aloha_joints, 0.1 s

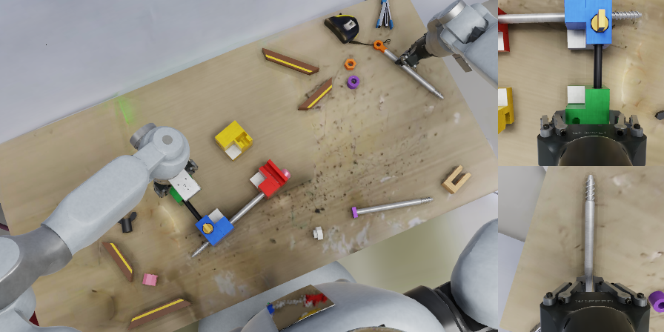R joints -12 29 -61 55 -121 29 28, 487 -549 14, 25 10 -96, -38 93 0, 13. L joints 3 -58 72 -87 27 -8 65, 420 102 38, 0 1 -100, -27 96 1, 66. Camera 145 41 1239, 20 -9 -98, -42 -91 0
[0.057, -1.013, 1.256, -1.514, 0.468, -0.136, 1.143, 0.65, -0.217, 0.507, -1.071, 0.959, -2.113, 0.514, 0.496, 0.12]

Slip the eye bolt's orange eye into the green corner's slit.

[0.057, -1.013, 1.256, -1.514, 0.468, -0.136, 1.143, 0.25, -0.169, 0.453, -1.062, 1.063, -2.125, 0.583, 0.490, 0.00]
